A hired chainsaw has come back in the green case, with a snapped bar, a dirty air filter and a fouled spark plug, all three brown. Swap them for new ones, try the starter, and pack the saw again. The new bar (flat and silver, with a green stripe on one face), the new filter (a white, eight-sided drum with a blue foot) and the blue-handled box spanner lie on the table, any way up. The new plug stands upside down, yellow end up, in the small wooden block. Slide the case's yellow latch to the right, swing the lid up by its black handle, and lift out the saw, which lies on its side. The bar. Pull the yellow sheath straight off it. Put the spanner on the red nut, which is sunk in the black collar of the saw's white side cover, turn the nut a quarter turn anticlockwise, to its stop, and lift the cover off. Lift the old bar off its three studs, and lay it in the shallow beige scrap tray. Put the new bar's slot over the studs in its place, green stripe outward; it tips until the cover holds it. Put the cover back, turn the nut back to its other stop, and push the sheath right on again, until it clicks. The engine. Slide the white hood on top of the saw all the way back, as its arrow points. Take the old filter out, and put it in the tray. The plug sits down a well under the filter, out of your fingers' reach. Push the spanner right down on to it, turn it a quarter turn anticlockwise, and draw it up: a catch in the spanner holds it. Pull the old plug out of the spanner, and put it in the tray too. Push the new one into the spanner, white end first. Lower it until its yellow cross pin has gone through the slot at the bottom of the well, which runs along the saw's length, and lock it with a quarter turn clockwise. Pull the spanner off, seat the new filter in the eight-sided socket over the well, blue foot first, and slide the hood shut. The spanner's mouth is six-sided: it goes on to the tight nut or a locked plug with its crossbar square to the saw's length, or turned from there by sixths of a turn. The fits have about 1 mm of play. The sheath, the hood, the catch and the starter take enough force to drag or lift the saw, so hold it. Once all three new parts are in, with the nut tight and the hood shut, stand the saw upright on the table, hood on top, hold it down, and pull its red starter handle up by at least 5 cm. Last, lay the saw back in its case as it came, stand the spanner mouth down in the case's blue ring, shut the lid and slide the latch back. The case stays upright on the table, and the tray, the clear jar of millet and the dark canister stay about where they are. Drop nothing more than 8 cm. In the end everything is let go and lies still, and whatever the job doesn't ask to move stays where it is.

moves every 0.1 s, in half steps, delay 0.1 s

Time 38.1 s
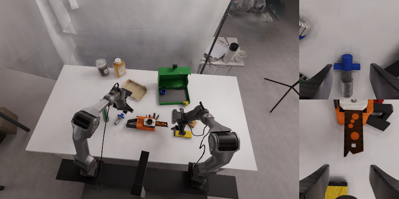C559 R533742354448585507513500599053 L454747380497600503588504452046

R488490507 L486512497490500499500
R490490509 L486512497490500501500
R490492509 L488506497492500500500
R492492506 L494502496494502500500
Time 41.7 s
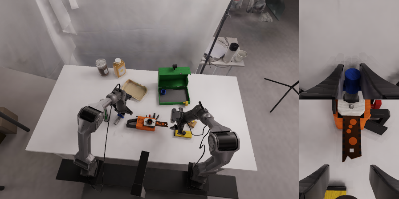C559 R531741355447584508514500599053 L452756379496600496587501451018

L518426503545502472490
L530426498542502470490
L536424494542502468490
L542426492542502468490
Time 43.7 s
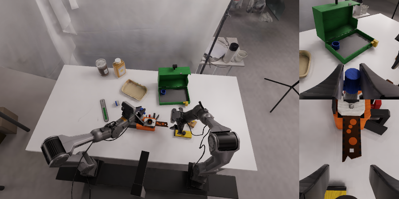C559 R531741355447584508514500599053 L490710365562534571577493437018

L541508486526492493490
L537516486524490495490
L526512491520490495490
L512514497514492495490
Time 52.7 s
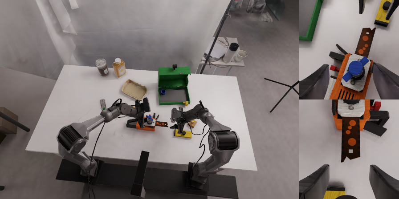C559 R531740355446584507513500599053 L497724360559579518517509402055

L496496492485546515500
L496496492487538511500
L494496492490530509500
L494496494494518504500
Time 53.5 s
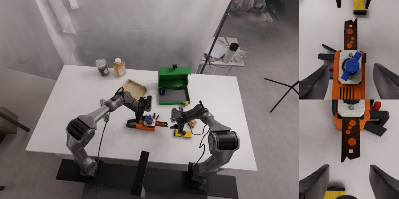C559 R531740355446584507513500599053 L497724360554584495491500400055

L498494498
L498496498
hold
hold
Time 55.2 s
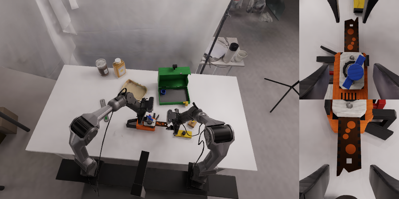C559 R526749357446584507513500599053 L499728360553585494489500401055

R494508494 L506504494
R496504494 L504502498
R498504494
R498504494 L500500500500500500460
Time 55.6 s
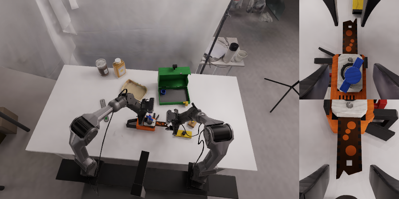C559 R526749357446584508513500599053 L500729359554584494489499401055

R498504494 L500500500500500500460
R498502496 L500500500500500500460
L500500500500500500479
L500500500500500500482
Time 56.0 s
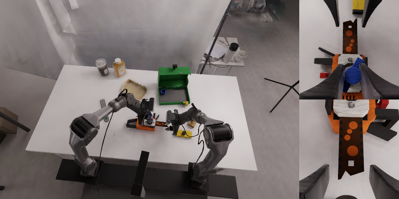C559 R525750356446584507513500599053 L500729359554584494489499401018

L500500500500500500483
L500500500500500500483
R500500500500500498460
R500500500500500498460
R500500500500502500463
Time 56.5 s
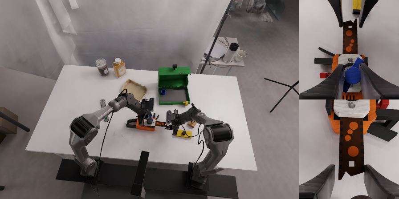C559 R525750356446584507513500599035 L500729359554584494489499401018

R500500500500500500469
R502500500500500500469
R502500500500500500469
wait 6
L500500500500490500490
L500500500500482500490
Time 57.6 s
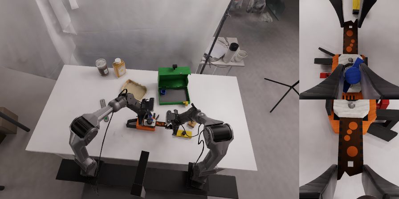C559 R525750356446584507513500599032 L500729359554584494490500401018

L500500502500468500490
L500500502500460500490
L498500504500456500490
L498500504500454500490
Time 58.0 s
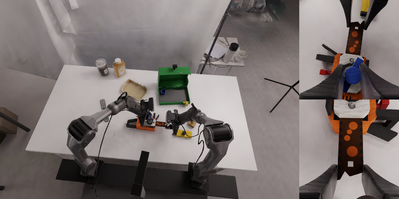C559 R525750356446584507513500599032 L500729360554584503506500400018

L498500504500454500490
L498500504500454500490
L498500504500454498490
L498500504498454498490
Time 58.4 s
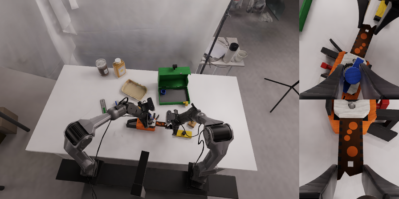C559 R525750356446584507513500599032 L500729360551584518533501406018

L498500504498452498490
L498500504498452498490
L498500504500452498490
L496500504500454498490
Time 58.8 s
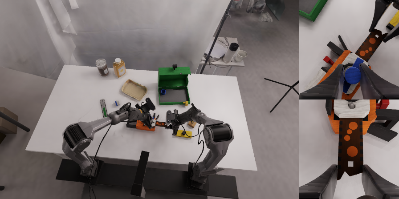C559 R525750356446584507513500599032 L500729360544584530556500417018

L496500504500454498490
L496500504500454500490
L496500504500454500490
L496500504498452500490
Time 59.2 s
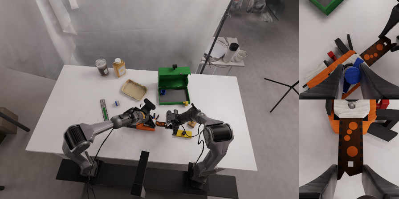C559 R525750356446584507513500599032 L500729361537584540572501431018

L496500504498452500490
L494500504498452500490
L494500504500452500490
L494500504500452500490
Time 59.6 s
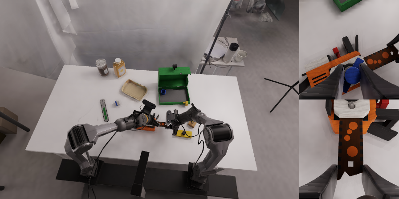C559 R525750356446584507513500599032 L499729361526584547587501451018

L494500504500450500490
L494500504500450500490
L494500504500450500490
L494500504500452500490
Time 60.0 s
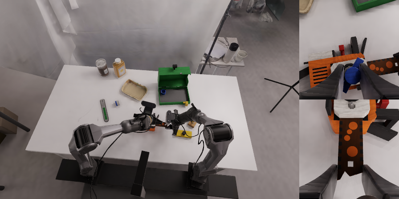C559 R525750356446584507513500599032 L499729361511584553598501478018

L496498504500452500490
L496498504502452500490
L496498504502462500490
L496500502502470500490
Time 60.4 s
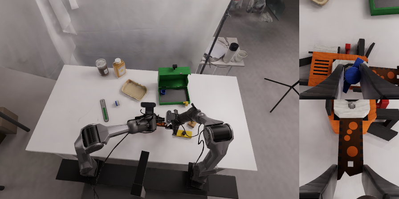C559 R525750356446584507513500599032 L499729361500584554600501499018

L498500504502482500490
L498498504502488500490
L498498504502504500490
L498500506502514500490
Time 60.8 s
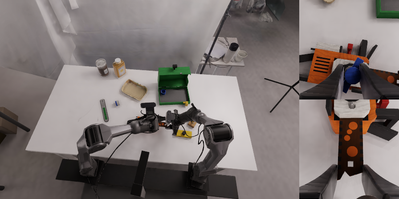C559 R525750356446584507513500599032 L499729361495584554600501507018

L498500506502520500490
L498500506502524502490
L498500506502516502490
L496500506502508500490
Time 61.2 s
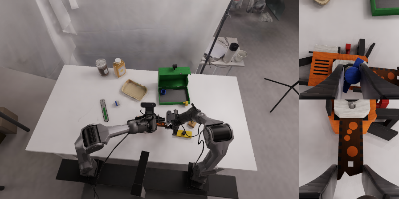C559 R525750356446584507513500599032 L499729361501584554600501496018

L496500506
L496500506
L496500506
L496500506
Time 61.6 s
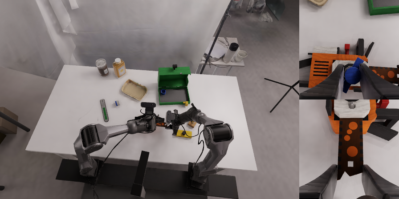C559 R525750356446584507513500599032 L499729361502584554600501495018

L496500504
hold
hold
hold
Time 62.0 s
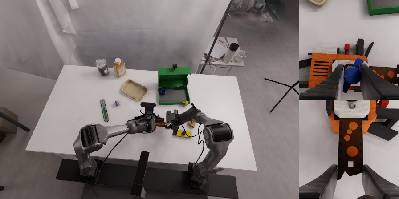C559 R525750356446584507513500599032 L499729361502584554600501494018

hold
L498500502500500502537
L498500502500500502537
L500500502502500502529
L500498502502500500509
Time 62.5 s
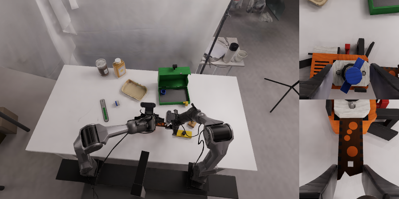C559 R525750356446584507513500599032 L498729361502584554600501494050

hold
hold
L502496500
L500498498500508500500
L500500496502516500500
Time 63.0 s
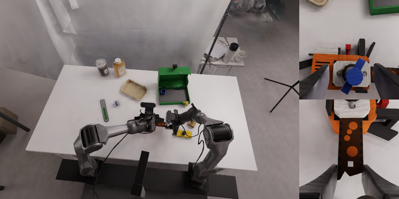C559 R525750356446584507513500599032 L498730361502584554600502494055

L500502494502530498500
L498502494504540498500
L498500492504546498500
L500500492504546498500
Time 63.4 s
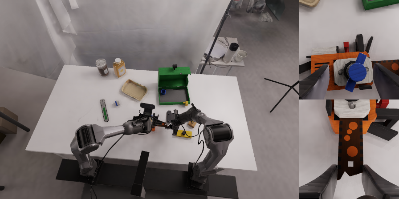C559 R525750356446584507513500599032 L497732360512584553597502475055

L500500492506546498500
L501502490504546496500
L501506488502544496500
L501508488502544496500
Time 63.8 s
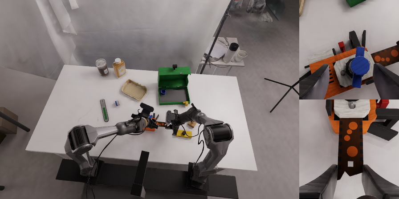C559 R525750356446584507513500599032 L496733359525583550587503451055

L506512492502530496500
L508512498502516496500
L508510500500506494500
L506512502
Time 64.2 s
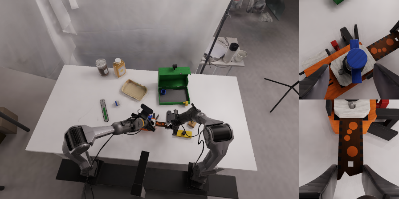C559 R525750356446584507513500599032 L497735358533582546580502440055

L506516504
L506518504
L504518504
L502512504
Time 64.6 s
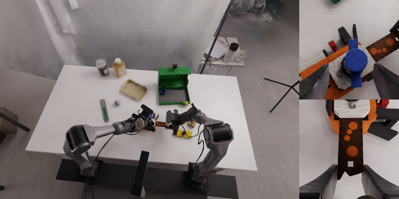C559 R525750356446584507513500599032 L497738358534582546579501439055

L502506502
hold
hold
hold
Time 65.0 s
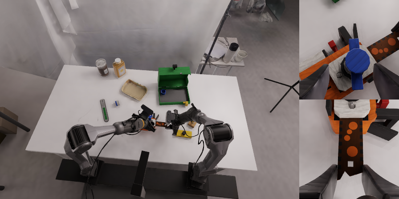C559 R525750356446584507513500599032 L497739358534582546580501439055

L508514508
L513526513498496500500
L515528515
L515522517500494498500
L515506513502496496500
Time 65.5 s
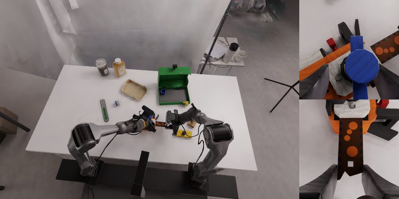C559 R525750356446584507513500599032 L498744359531584545580502441055

L513496509
L508494508
L508494506
L508494506
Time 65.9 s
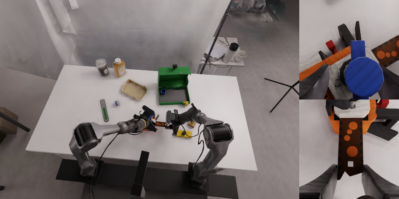C559 R525750356446584507513500599032 L499745360532583546581501442055

L506494504
L504494504502500498460
L504494502500500498460
L504496502500500498460
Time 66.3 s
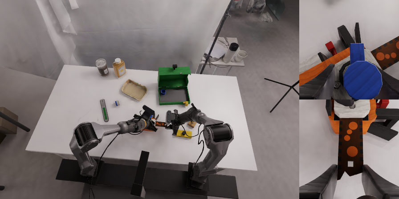C559 R525750356446584507513500599032 L499745361532583546581501442034

L502496502500500500466
L502496502500500500466
L502496502500500500466
hold
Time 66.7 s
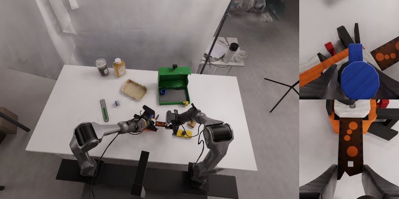C559 R525750356446584507513500599032 L499745361532583546581501442034

hold
hold
hold
hold
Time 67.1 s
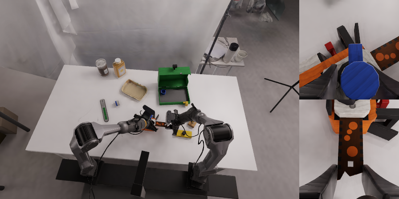C559 R525750356446584507513500599032 L499745361532583546581501442034

hold
L498468502
L496438504502498498490
L496436504
L475446523504486498490
L452468539504474500490
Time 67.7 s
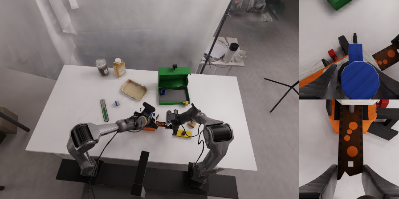C559 R525750356446584507514500599032 L500735363533581548582500443034

L450486535502474502490
L442492541502472502490
L437494548504470502490
L437496548504470502490
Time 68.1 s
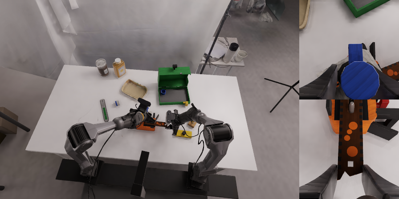C559 R525750356446584507514500599032 L493733369526581553589500455034

L430506546504468502490
L426514544502466502490
L426520538502466502490
L420534532498468504490
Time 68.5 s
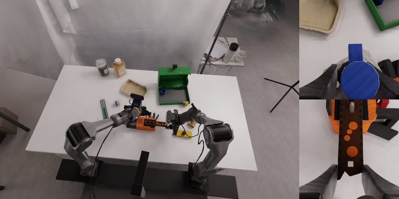C559 R525750356446584507514500599032 L484732379518578559596499473034

L415548529496468506490
L413556527496468506490
L437546513496478506490
L442554505494482506490
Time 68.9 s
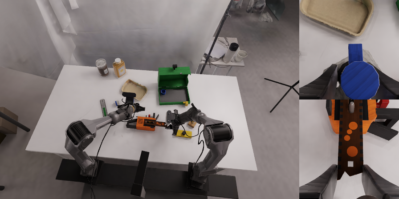C559 R525750356446584507514500599032 L470737385505578562600499493034

L442564499492482504490
L434576500490478505490
L450560495490486505490
L458552492492490504490
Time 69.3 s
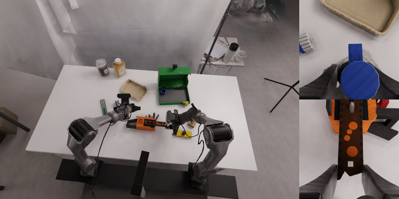C559 R525750356446584507514500599032 L462745387498580560600499505034

L461550488492492504490
L469542488492494504490
L477530487494496504490
L485520487496500504490
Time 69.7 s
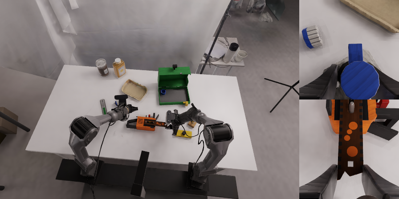C559 R525750356446584507514500599032 L459748387496581558600499508034

L489516487496500504490
R500480498 L489518485496502506490
R500460498 L487516487494502506490
R498440502 L491514488
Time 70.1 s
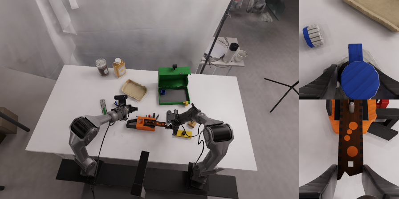C559 R525749356446584507514501599032 L458749387496581558600499508034

R496428508502502500490 L496508492
R486444539502510498490 L498506494
R480464569502518496490 L498504496
R478480577502520496490
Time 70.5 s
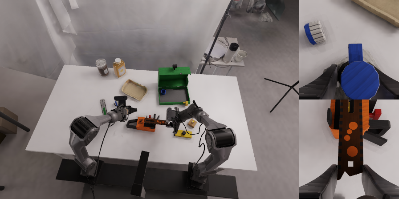C559 R525741357447585507515501599032 L457750386495582557600501507034

R475492584500522496490
R471498588502524494490
R467498596504526494490
R474496580506522496490
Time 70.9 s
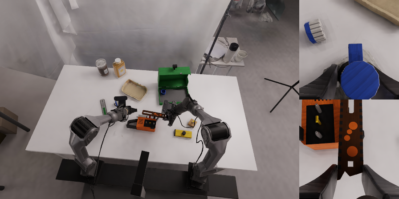C559 R520742371452587511526503596032 L457751386495582556600501507034

R470496578506524500490
R462496582508524500490
R457496594508528500490
R466494578508522502490
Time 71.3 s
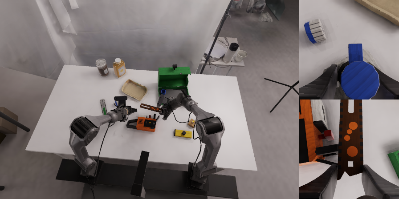C559 R515743381455588516537502593032 L457751386495582556600501507034

R462494576508522504490
R456494579510524503490
R447492589510528505490
R458490572510524505490
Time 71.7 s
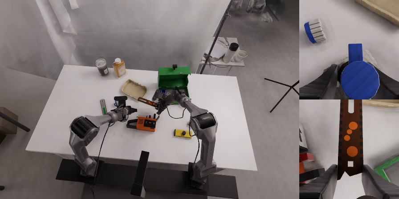C559 R510745390457588520545501589032 L457751386495582556600501507034

R454488571512522507490
R446488575513524509490
R436488584513526511490
R450486569513522509490
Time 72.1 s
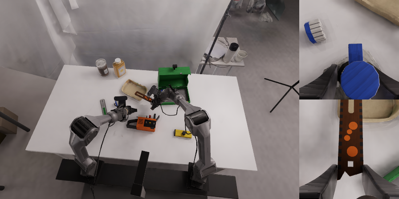C559 R501747401459587528556500583032 L457751386495582556600501507034

R449484561513522511490
R449484559513520511490
R447482557513520513490
R453480553513518511490
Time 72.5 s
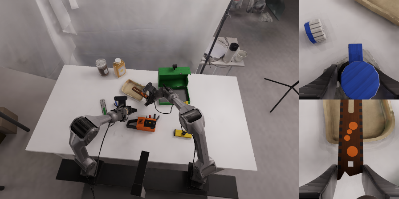C559 R494749407459585533564501577032 L457751386495582556600501507034

R460478546513516511490
R468476540513512509490
R472476536513510509490
R474474531511510509490
